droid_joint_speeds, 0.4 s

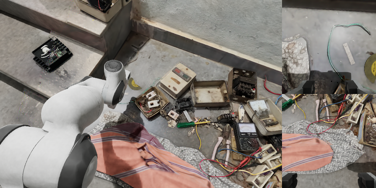R joints 0 -39 1 -158 0 121 46, 336 -255 329, 2 -1 -100, 1 -100 1, 78. L joints 12 22 3 -123 -2 146 -37, 550 402 136, 0 0 -100, 99 13 0, 39. Camera 263 118 1000, 37 20 -91, 50 -87 1

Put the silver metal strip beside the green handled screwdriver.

[0.00, 0.00, 0.00, 0.00, 0.00, 0.00, 0.00, 0.00, -0.05, 0.34, 0.08, 0.32, -0.13, 0.01, -0.38, 0.48]
